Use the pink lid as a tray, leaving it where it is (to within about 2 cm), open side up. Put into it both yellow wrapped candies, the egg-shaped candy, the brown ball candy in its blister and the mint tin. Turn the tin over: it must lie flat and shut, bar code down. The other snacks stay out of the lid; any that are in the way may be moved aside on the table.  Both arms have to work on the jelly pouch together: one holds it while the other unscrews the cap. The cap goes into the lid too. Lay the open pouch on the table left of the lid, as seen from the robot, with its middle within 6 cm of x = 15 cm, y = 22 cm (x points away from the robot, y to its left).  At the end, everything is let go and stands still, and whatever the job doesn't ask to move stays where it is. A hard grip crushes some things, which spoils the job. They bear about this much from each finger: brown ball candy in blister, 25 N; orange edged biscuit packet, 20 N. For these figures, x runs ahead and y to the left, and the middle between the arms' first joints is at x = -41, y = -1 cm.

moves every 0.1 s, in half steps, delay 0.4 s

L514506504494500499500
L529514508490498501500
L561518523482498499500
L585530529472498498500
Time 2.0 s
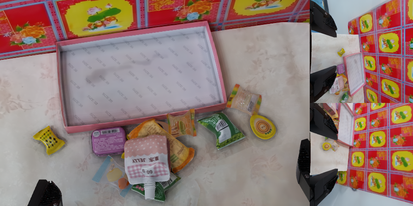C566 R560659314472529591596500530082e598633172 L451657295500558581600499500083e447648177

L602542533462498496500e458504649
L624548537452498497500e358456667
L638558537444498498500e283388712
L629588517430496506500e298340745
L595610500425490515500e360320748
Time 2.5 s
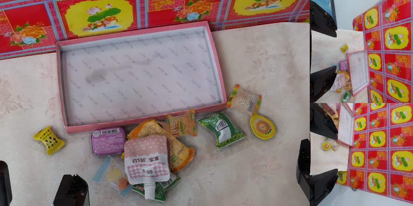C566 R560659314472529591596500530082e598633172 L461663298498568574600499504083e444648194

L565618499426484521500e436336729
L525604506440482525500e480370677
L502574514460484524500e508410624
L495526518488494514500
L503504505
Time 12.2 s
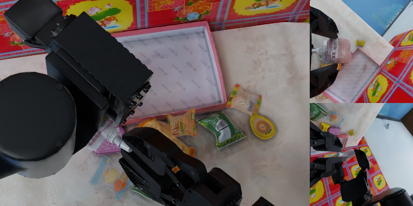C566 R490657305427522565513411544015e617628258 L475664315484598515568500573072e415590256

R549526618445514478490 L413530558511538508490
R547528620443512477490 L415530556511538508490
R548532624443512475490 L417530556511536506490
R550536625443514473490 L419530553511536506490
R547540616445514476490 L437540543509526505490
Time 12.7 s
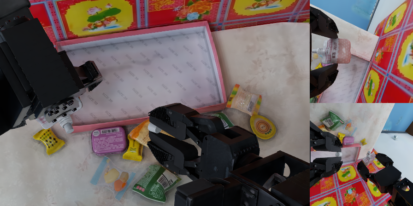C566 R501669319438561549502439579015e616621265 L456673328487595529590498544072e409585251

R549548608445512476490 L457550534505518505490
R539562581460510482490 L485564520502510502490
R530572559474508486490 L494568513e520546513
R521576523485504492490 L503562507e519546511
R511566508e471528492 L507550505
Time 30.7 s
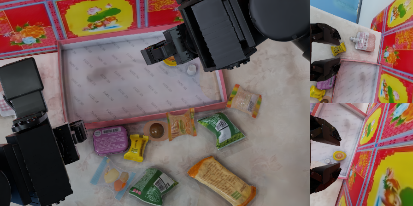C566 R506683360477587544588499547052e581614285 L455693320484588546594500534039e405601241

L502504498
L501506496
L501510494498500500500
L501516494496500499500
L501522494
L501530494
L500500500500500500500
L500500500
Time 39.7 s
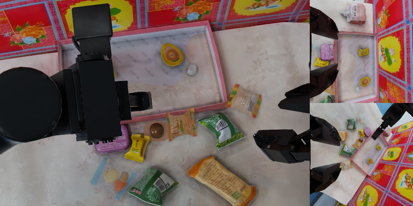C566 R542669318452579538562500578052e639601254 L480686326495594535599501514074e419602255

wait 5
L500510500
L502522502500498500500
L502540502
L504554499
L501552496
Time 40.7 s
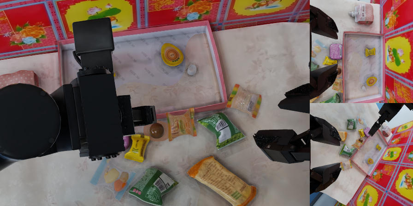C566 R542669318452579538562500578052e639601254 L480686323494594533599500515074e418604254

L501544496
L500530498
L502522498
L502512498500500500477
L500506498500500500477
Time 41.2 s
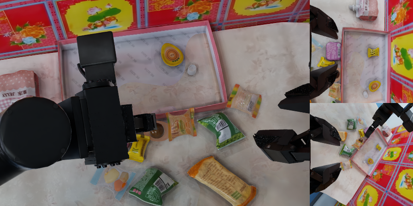C566 R542669318452579538562500578052e639601254 L480697324494594534599500516074e420607254

L500504500500500500481
L500502500500500500491
L500502498500500500492
L500502498500500500492
hold
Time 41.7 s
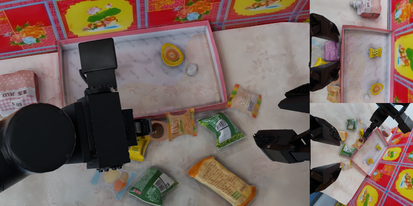C566 R542669318452579538562500578052e639601253 L480699324494594533599500517060e420608253

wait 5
R492496497499498506500 L501490496
R485494494498496512500 L501476494
R471488490499490522500 L503446490501500496490
R458482486499486532500 L505422493501498492490
R454482481497486536500 L507420491500494472490
R452486481496484538500 L512426490501492454490
R452486483496484538500 L508436487499488439490
R454488481496486538500 L515444482498486429490e440504412
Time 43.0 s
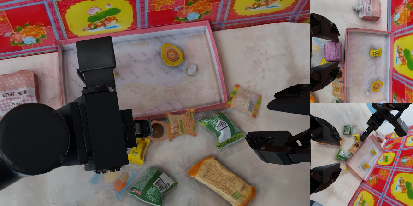C566 R534665316437570534555510583052e641601251 L481691321496595532598498517060e416606250

R452486483496486538500 L507448483497484427490e450510412
R450488481496484538500 L511450479495486424490
R450486484496484540500 L509450483495486424490
R452486485496484540500 L507452483495484426490
R451488489496486538512 L505454481495484426490
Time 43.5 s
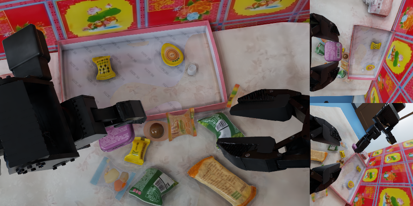C566 R520660311412543520534528590052e640606247 L486674317546582533579445527060e403603235

R451490493496486538512e442580497 L507454479497486427490
R450494497497486536515e431580500 L507460481496488429490
R453496505497488534510 L509460483494488432490e518552485
R467498507498492524506 L508472489495490451490e520546489
R479502507500494516500 L505480493497494465490
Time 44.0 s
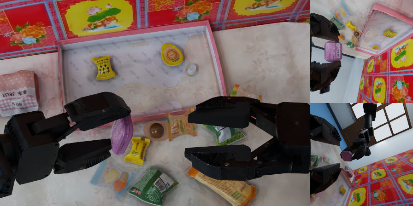C566 R505654305400507503506538592060e630622248 L490660312585534540520409535060e398606221

R493500507501498508500 L502486498500498484490
R499502506 L502494502
L499494504
L500494502
L500494502
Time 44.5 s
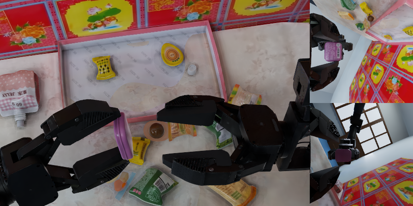C566 R497653305401486496491539592069e618634248 L491654309589501546481410538060e401614219

L499494504
L500496502
hold
hold
hold
hold
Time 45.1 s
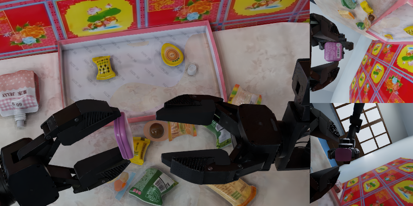C566 R498653306401486496491539592069e616635249 L491653309589500546481409538060e401614219

R490498499
R482498499
R466496495500498502495
R456496496500498502495
R458496496498500500493
R462494496498500500495
R473494494
R481496495
R490500497500498500477
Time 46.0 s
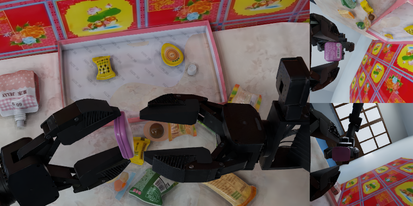C566 R490652306401486497492539592065e613636250 L491653309589500546481409538060e401614219

R493500495500498500477
R496500497500500500482
R496500497500500500490
R496500497500500500490
R496500497500500500490
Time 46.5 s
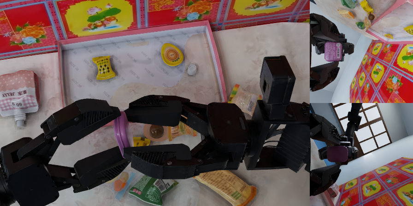C566 R486651306401486496491539592049e610637251 L491653309589500546481409538060e401614219

R497500495
R497500495
R499500496
hold
R499500496
L500500498498500500517
L500500498498500500517
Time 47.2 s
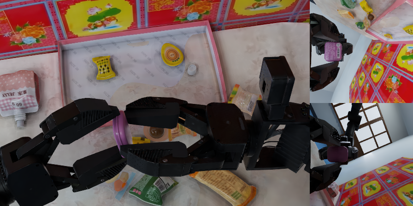C566 R486651306401486497492539592049e610637251 L491653309589501546481409537060e401614218

R506502499 L489502494500500500514
R514502502 L477504491500500500507
R522510515503498490490 L460506484499500504500
R528514526505498482490 L449508476501500508500
R520526554514496462490 L452516481507506523500
R510540570518492446490 L464520487509512536500
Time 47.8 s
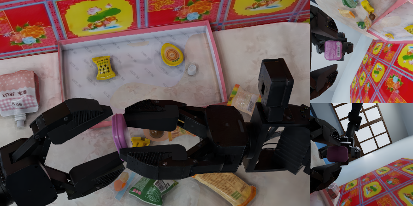C566 R487652305401486496491539592049e611636252 L490652308589500545481409538077e400613218

R505534586521490438490 L476516498513514546500
R503542589522490433490 L482520501518516553500
R501540591524490433490 L485520504518518555500
R499538591522490433490 L485520504518518557500
R501542589522490431490 L485516504518520555500
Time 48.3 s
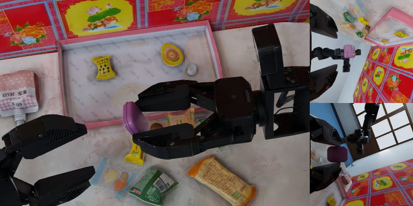C566 R491663317404526490499532595049e610626264 L480657303590520538507406533077e396607215

R501540591522488431490e368430569 L485516504518520555500e499492508
R504546585520490436490e355436549 L485518504518520555500e502498510
R503550577517494442490 L490518501518520553500
R513564561513498455490 L490520501518520555500
R512568542508500473490 L491516503518518555500
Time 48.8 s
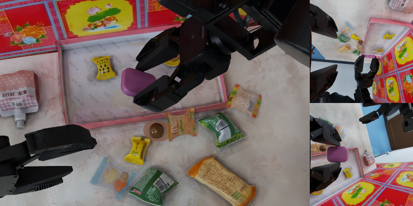C566 R491676339441580493501510600049e588610285 L476665302575560529559420513077e395600217

R519568523504502486490 L492518501516520553500
R511560508 L490522499516520553500
R510542503 L492522499516520553500
R504524503 L494520497515520551500
R501508504500502500515 L498514498509514536500
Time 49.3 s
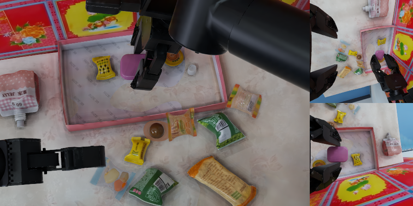C566 R491692351469595500498500600049e559603288 L472671302541586529591460489077e396601223

R502502502498500500515 L498510498507508523500
R502498502498500500512 L496506499504504511500e509514507
R501496504498500498505 L500502498e504510501
hold
hold
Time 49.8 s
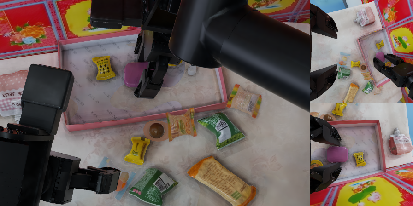C566 R492698351470595500499499600058e555605286 L470675302510593536597499474077e400603231

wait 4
R500486500500500500500 L506502503498498502494
R500472500 L509504505498498502494
R505446497502502502500 L523508511496500499490
R509430491502504502500 L526512516494500501493
R534432477503512509500 L534514517492500501490
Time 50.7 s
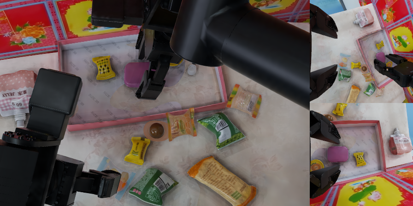C566 R492697351470595500499500600063e558604287 L470676302509593536597501474076e402605233

R549444457504520513500 L534514517492500501493
R576462440506528515500 L534514517493502503491
R573466428505530519500 L534514519493500503493
R584470427505530519500 L536514517492500501491
R583468429507532519500 L534514519492500501493
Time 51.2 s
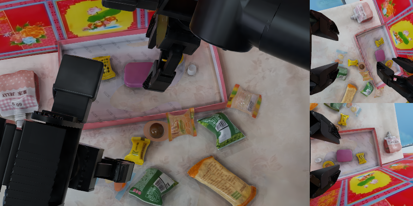C566 R501683348466594506511498599063e578604288 L477679306508595531597500475063e408608240

R585468430507534519500 L532514519493500503490
R589468432505532521500 L532514519493500503493
R590472439505532519500 L532512517491500503493
R589474444506534515500 L530512517493500503500
R565482457504524511500e569498413 L523508511
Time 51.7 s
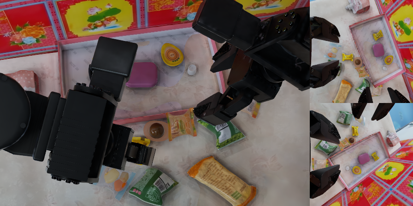C566 R523675331456587524541496591063e610617272 L485682312506597525597500475052e418610250

R547488473503516509500e567468443 L515508506496502501500
R529498492502508502500 L505504505
R507502495
hold
hold
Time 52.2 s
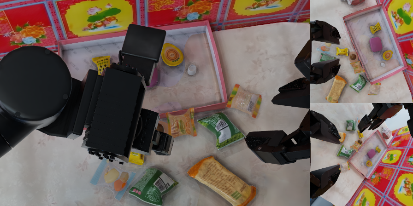C566 R541669319452579538562500579063e626625250 L492685315505598521597501475045e426610256

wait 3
L500510500
L502522500
L500540498
L500552498500502500500
L498552498
L496544497
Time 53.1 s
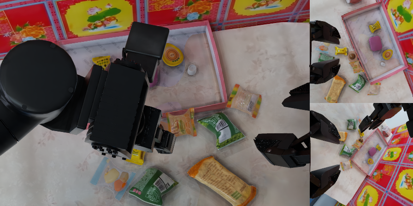C566 R542669318452579538562500578063e629623247 L492687316505598520597500475045e427611257

L498530498
L500520498
L500510500500500500466
L500506500500500500466
L498504500500500500474
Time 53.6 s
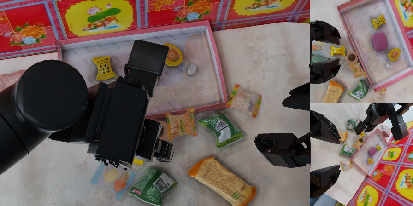C566 R542669318452579538562500578063e629624247 L492697315505598520596500474045e429614256

L497508493500500502488
L497498493500500502488
L497490493498500502488
L496458497
L497430504
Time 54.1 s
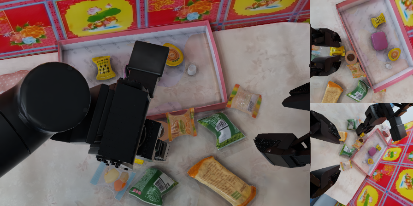C566 R542669318452579538562500578063e629624247 L493697316506598521596500474024e429614257

L499432508
L499450506
L497474504
L497490504
L496498501
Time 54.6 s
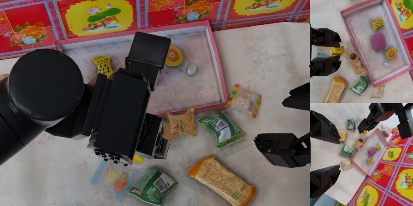C566 R542669318452579538562500578063e629624247 L493687315505598519596500474024e428611257

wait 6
L492500515502494498490
L482498528504488499490
L463496557506474499490
L450494578506466499490
L447498583506464499490
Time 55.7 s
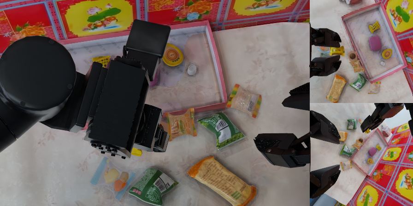C566 R542669318452579538562500578063e629624247 L491684317505598521597500476024e427609258

L454502580508466499490
L469528556506476499490
L483548534502486500490
L495558509
L500556500
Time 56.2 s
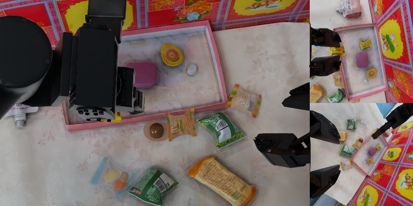C566 R542669318452579538562500578063e629624247 L480684334499596526600501502024e428609258

L500540498
L500524498
L502510500500500500516
L502504498500502500516
L502500500500502498513
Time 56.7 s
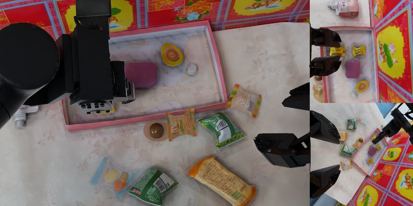C566 R542669318452579538562500578063e629624247 L478695338497596527600501508024e432611259

L500500500500500500506
hold
hold
hold
hold
